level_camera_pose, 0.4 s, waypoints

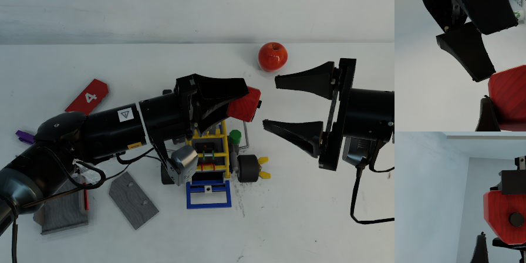R 106 334 250, -89 29 36, -33 15 -93, 60. L 51 351 274, 95 -1 32, -5 98 18, 45. Camera 684, 0 85 53, 100 0 0
R527584312411529536467515407060 L513588318595499532495598518045

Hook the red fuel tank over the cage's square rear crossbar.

R517587318412530537467516407059 L513587318595499532495598518000
